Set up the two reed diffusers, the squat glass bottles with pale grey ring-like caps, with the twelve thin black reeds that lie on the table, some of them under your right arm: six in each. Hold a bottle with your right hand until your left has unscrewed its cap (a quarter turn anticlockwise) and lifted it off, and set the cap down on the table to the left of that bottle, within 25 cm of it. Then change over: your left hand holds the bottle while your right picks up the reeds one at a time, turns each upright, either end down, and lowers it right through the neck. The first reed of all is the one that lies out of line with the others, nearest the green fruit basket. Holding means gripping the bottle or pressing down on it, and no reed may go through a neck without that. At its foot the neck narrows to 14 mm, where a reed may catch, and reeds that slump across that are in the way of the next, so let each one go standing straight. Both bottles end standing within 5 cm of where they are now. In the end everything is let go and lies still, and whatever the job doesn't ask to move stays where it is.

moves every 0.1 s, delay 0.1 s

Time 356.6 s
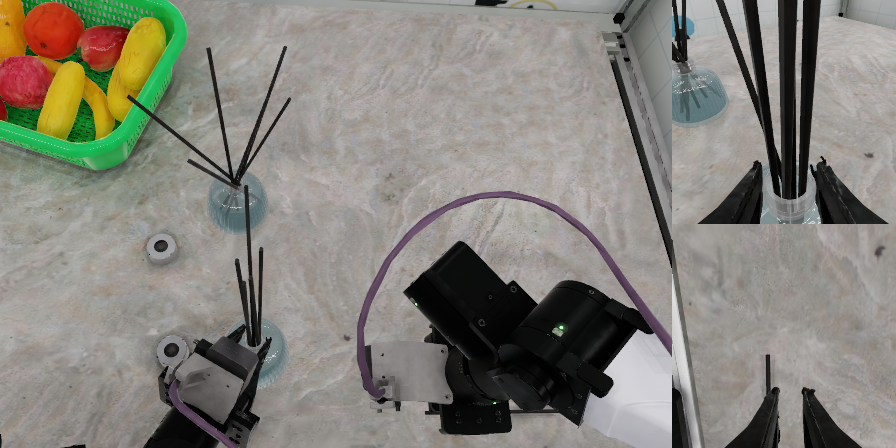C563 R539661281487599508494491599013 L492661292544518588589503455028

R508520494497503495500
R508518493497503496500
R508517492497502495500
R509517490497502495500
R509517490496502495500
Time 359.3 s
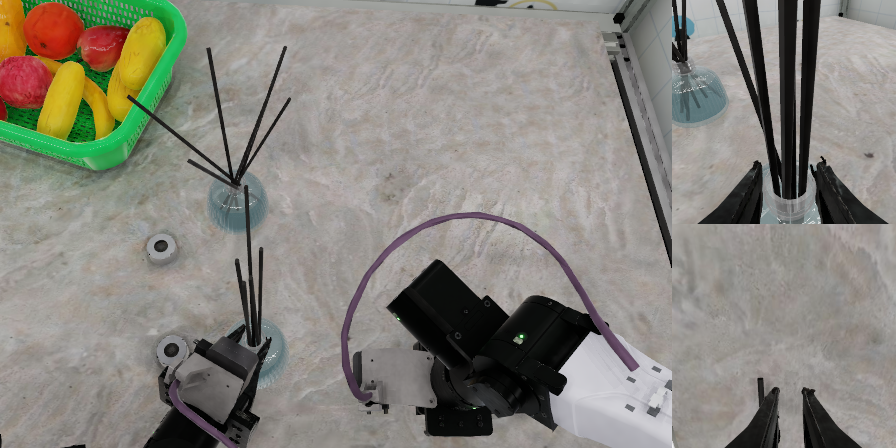C563 R539670282490599510497490599013 L492661292544518588589503455028

R507502494497501497500
R507502494497501497500
R507502494497501497500
R507502494497500497500
R507502494497500497500
R506502494498500498500
R505502495
R505501496
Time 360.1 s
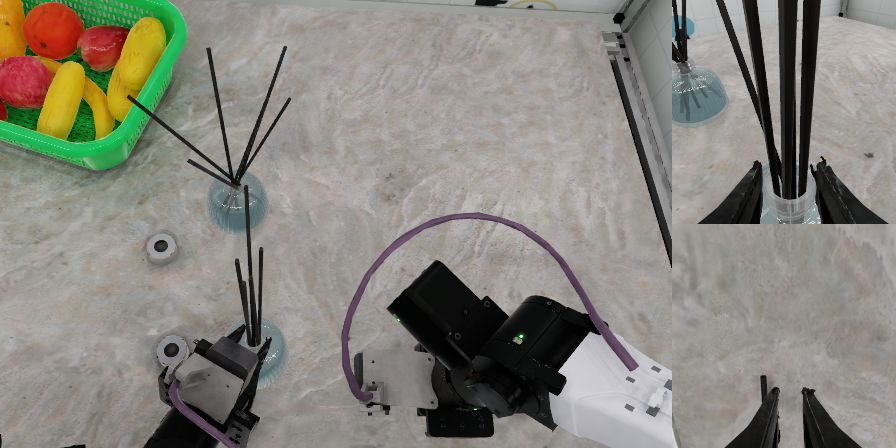C563 R539671281491599509497491600013 L492661292544518588589503455028

R504500497
R503500497
R508508492495500495515
R513516487491500491515
R515520485488500489508
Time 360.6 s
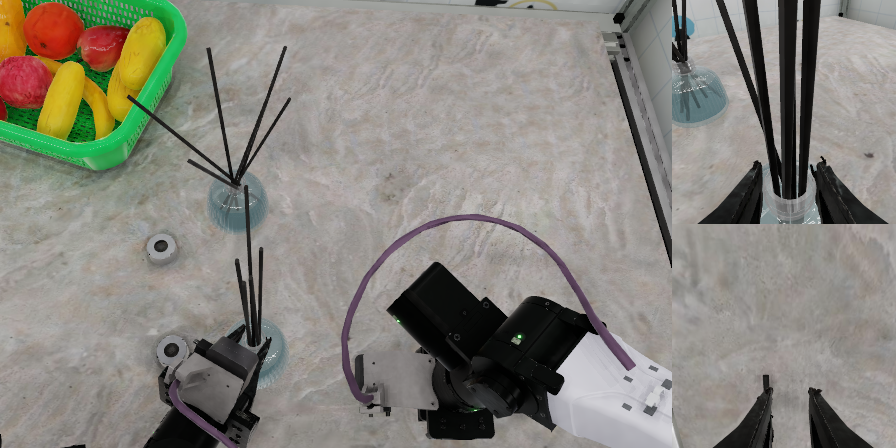C563 R540673280494600506496494600027 L492661292544518588589503455028

R515519485489501489500
R512514487490500491500
R511512488491500491500
R510510490492500493500
R511510489493500493500
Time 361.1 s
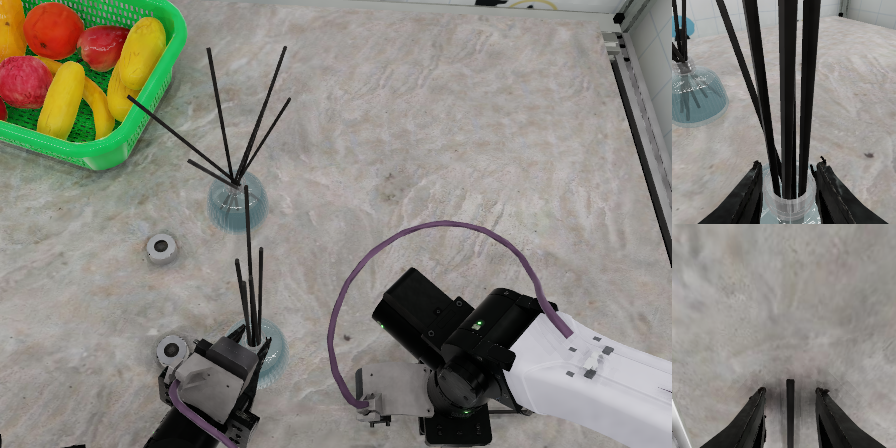C563 R543678277504600496497504600027 L492661292544518588589503455028

R510510489494500494495
R510509490494500495495
R510509489494500495493
R510509488494500495493
R511509488494500495493
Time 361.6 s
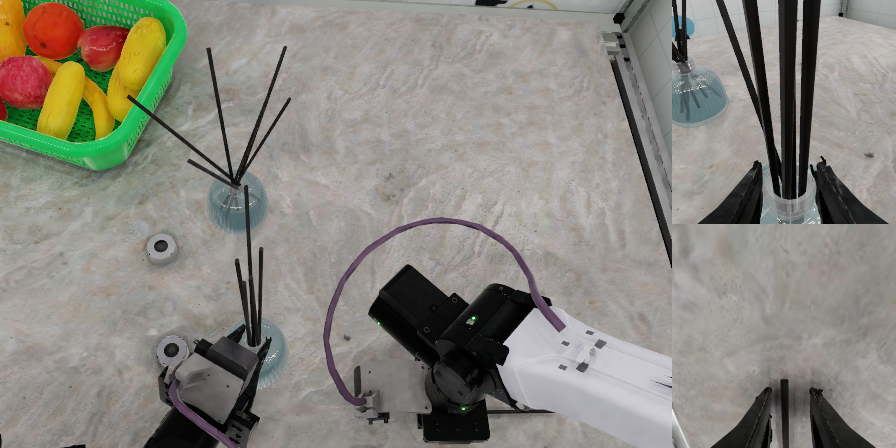C563 R543678278505600497497503600020 L492661292544518588589503455028

R510509486493500495493
R510509485493500495493
R510509484492500495495
R511509482491500496495
R511508481491500496495
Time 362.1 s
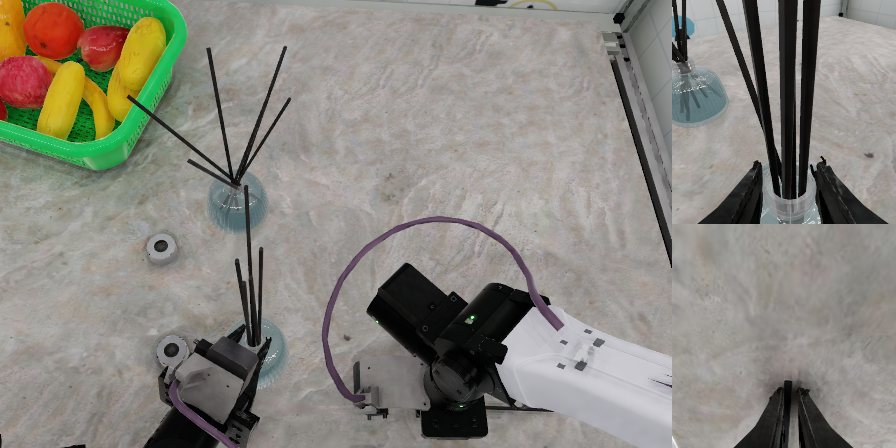C563 R543678280506600500497500600006 L492661292544518588589503455028

R511508480490500496495
R511509478489500496500
R511510478489500496500
R511509478489500496500
R507496481492500499506
R504482484495500502500
R501469487498500504500
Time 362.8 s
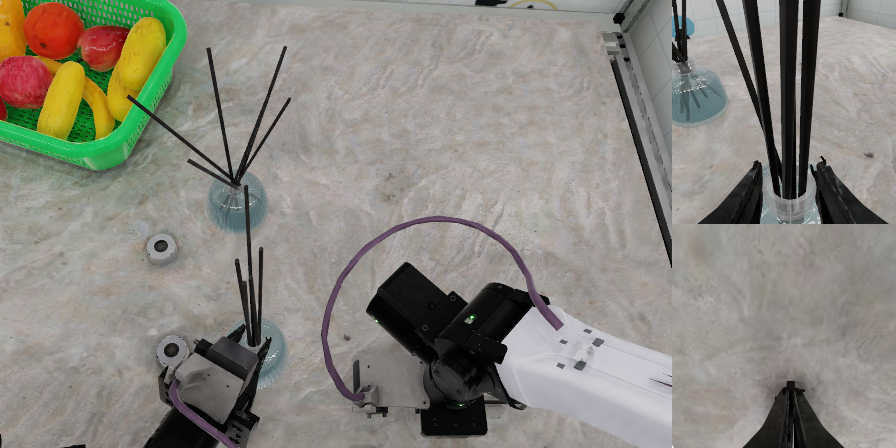C563 R544677279507600499497501600003 L492661292544518588589503455028

R495458493502499508500
R482445499503500513500
R473436499501500517500
R466432498499500520500
R462432496498500523500
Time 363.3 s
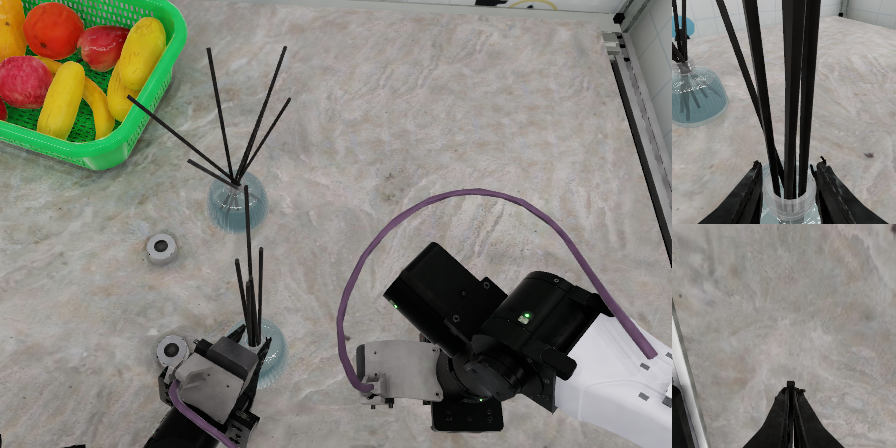C563 R537658282491599507498492600003 L492661292544518588589503455028

R462433494498500525500
R461432493498500528500
R463430493499500529500
R464429494500500531500
R467430495500500531500
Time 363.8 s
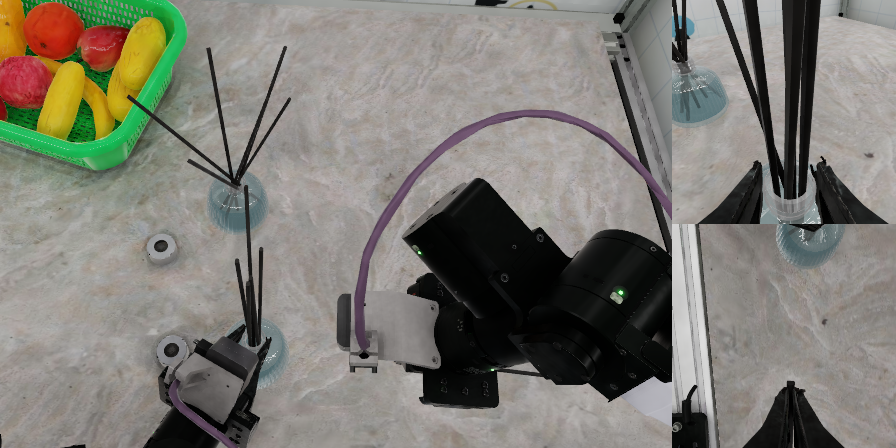C563 R523634283462592510501490599003 L492661292544518588589503455028

R469430495500499532500
R472431496501499533500
R473430498503499534500
R474430499505499535500
R475428501506499537500
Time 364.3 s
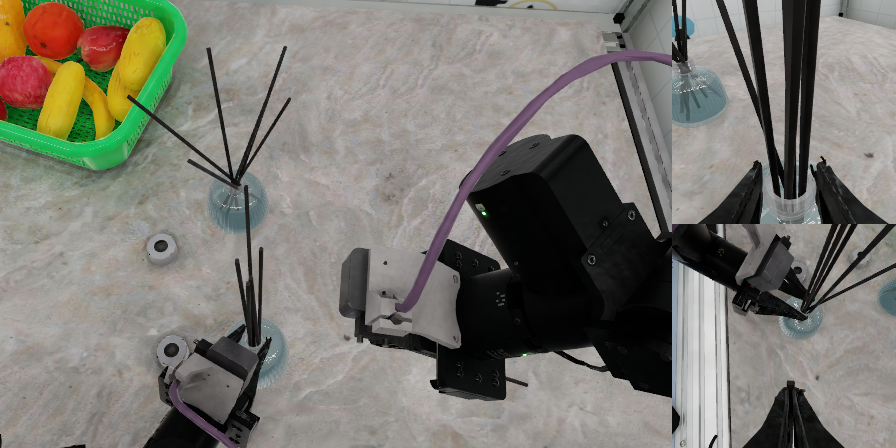C563 R516615282436576510506493600003 L492661292544518588589503455028

R477429502507499538500
R479429501508499538500
R482434499509498538500
R484440498508497537500
R487446499508497536500
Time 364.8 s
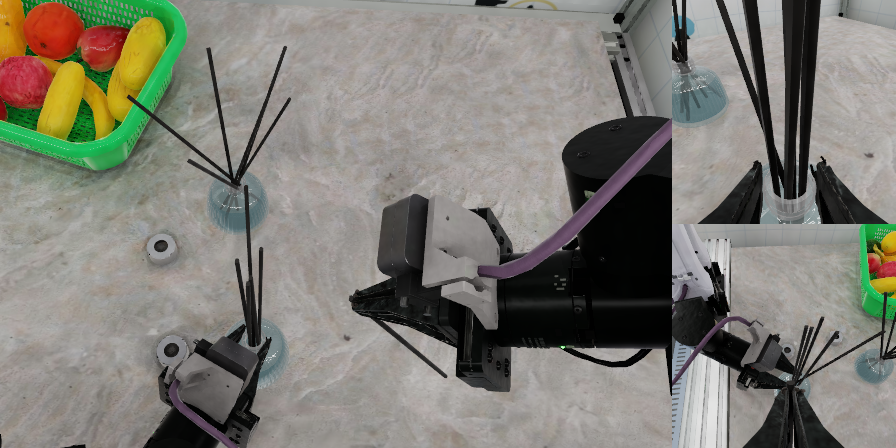C563 R511598283413548516514493599003 L492661292544518588589503455028

R488445499510497536500
R490447497511498536500
R493447496512498537500
R496453496512498535500
R500458496513498534500
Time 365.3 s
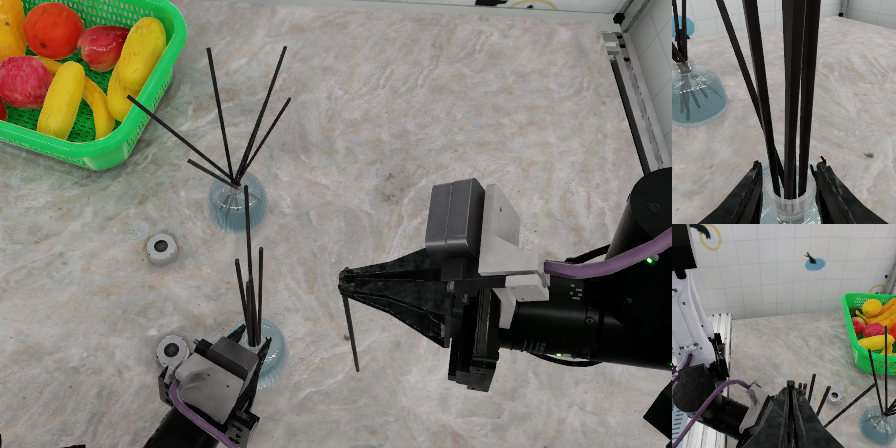C563 R508591284404519519519497598003 L492661292544518588589503455028

R497467498512497526500
R496473500512497520500
R495476500512497515500
R495481500511497511500
R495486500509498508500
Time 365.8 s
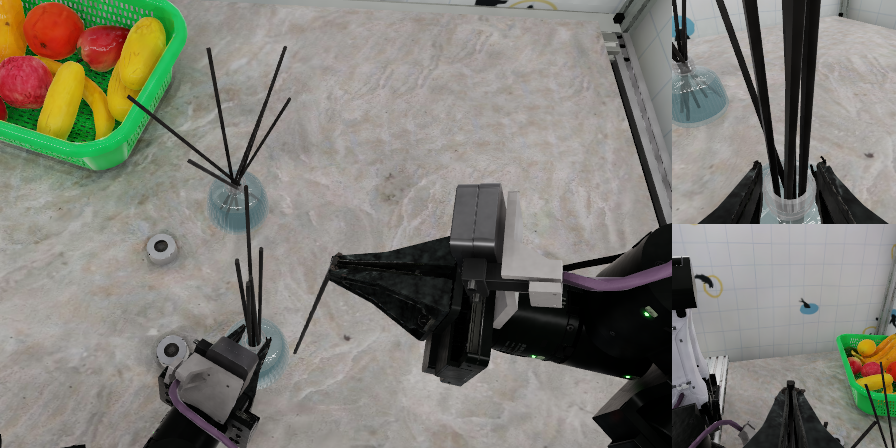C563 R506590286402497521521498598003 L492661292544518588589503455028

R496487500509498507500
R497488498509498507500
R497489498508498506500
R497489498508498506500
R497489499507499506500
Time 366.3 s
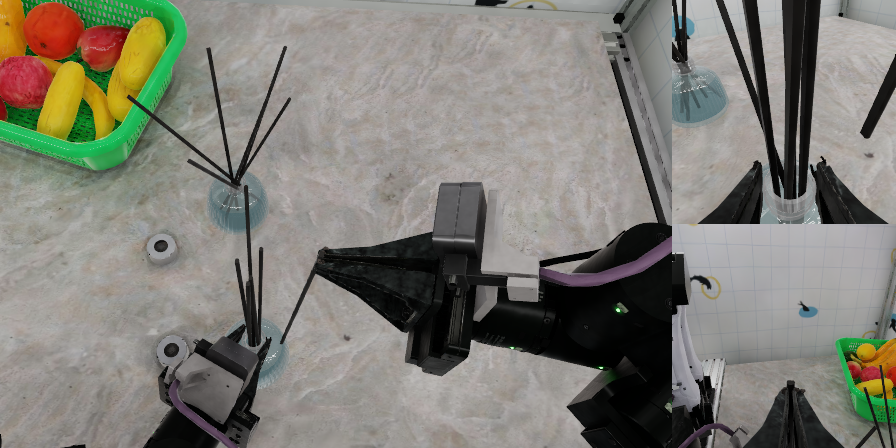C563 R504592288402496520520497598003 L492661292544518588589503455028

R498487498507499506500
R500485496507499505500
R501484496507499505500
R501483496507499505500
R501483495507499505500
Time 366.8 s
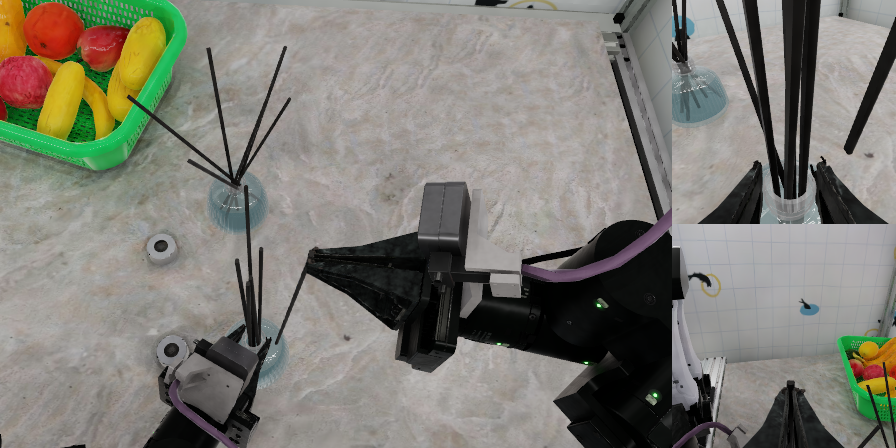C563 R503594288402496519519498598003 L492661292544518588589503455028

R501483495507499505500
R501483496507499505500
R502483496507499505500
R502483496507499505500
R502483496507499505500
R502483496507499505500
R502483496507499505500
R502484497507499505500
R502487497505500504500
R501491497504500503500
R501494497503500502500
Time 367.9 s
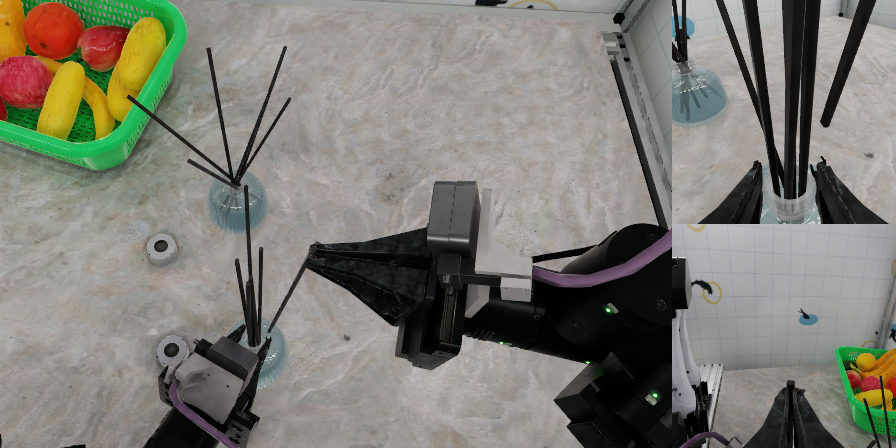C563 R503591288402492519519494598003 L492661292544518588589503455028

R501495498
R501496497
R501497497
R501497497
R501498497
R501498497
R501498497
R501498497
R501498497
R501498498
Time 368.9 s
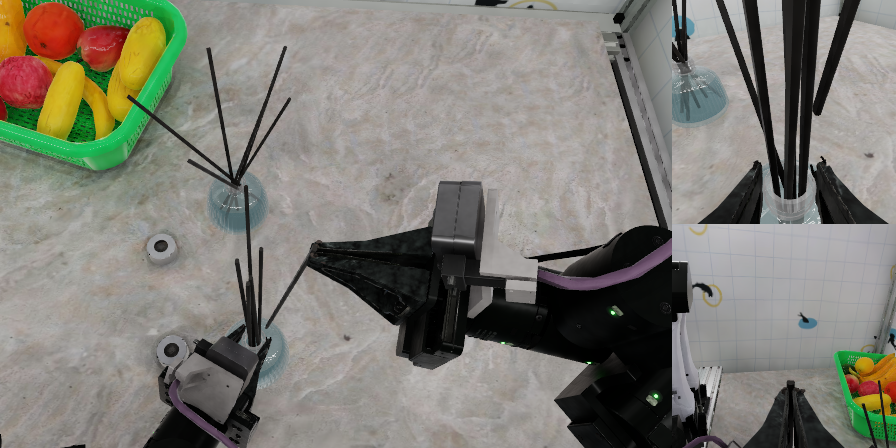C563 R503590288402491519519493598003 L492661292544518588589503455028

R500499498
hold
R497503501499499499500
R493507503498498498500
R493507503
R492507503
R492507503498498498500
R492507503
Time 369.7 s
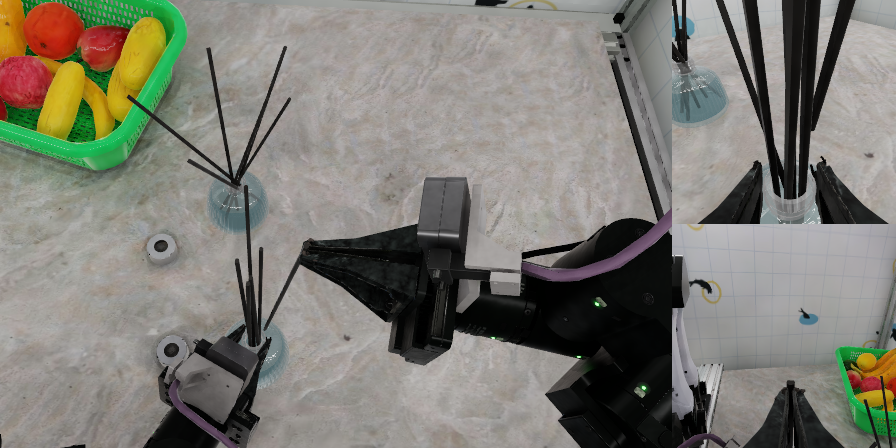C563 R501593289402493518518495598003 L492661292544518588589503455028

R495504502
R494504501499499499500
R494504502
R493506503498499499500
R493506504
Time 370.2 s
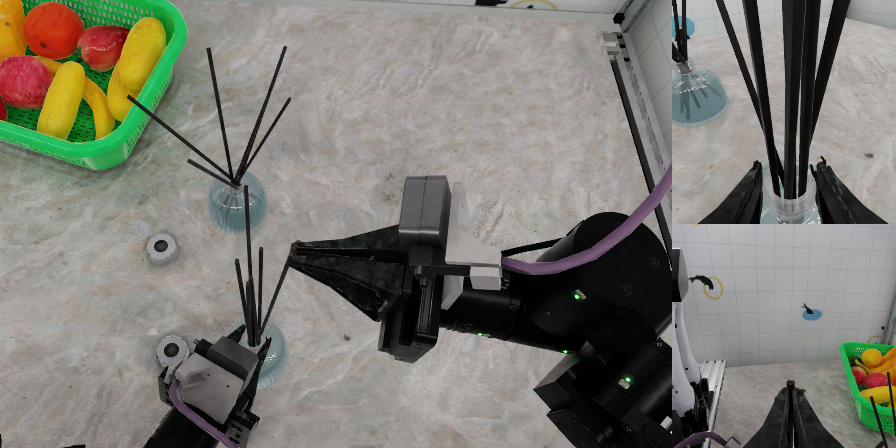C563 R499595290402495517517496598003 L492661292544518588589503455028

R495504502
R496502501
R498501500
R498501501
R498502501
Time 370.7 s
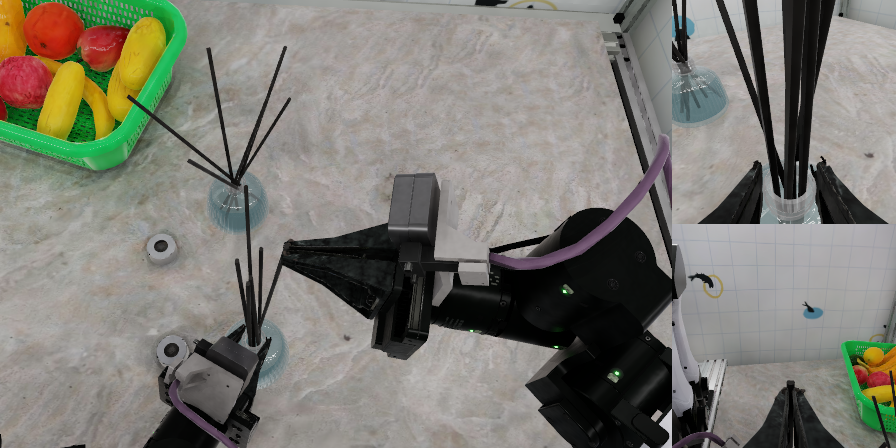C563 R499595290402495517517496599003 L492661292544518588589503455028

R498502501
R498502501
R498502501
R498502500
hold
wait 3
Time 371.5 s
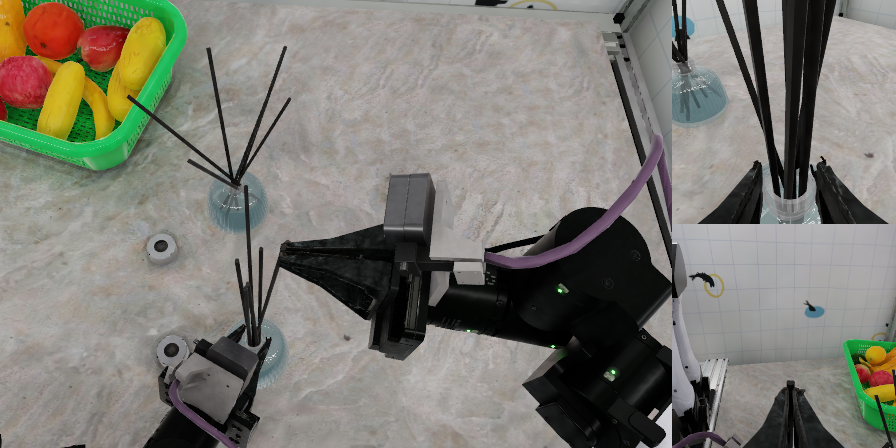C563 R498596290401495516516497599003 L492661292544518588589503455028

R501498501
R501497502
R500499503
R499502505499501499500
R498504506
R497505506498501498500
R496507507498501498500
R496509508497501498500
